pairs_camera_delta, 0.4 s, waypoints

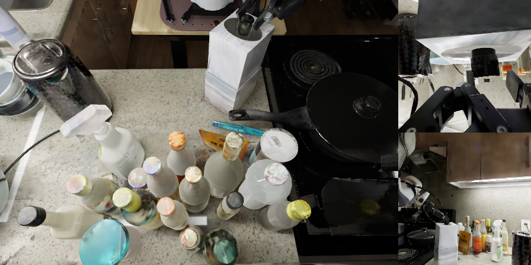R 106 -242 455, -67 71 23, 62 70 -37, 45. Camera 592, 0 -45 -90

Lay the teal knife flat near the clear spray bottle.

position x=-6 y=+21 z=-70 rotation rx=+20.0 ry=+3.9 rz=-8.6 grip=+1
